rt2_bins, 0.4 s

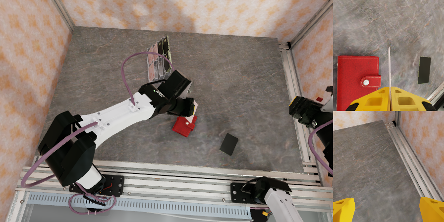R 252 -372 281, 77 -26 -58, -32 -95 0, 66. L 281 -31 121, 16 -59 -79, -28 -80 53, 0. Camera 8 51 780, 37 1 -93, 6 -100 1

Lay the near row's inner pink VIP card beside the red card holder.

0 128 128 128 128 128 128 73 100 86 100 112 131 108 255
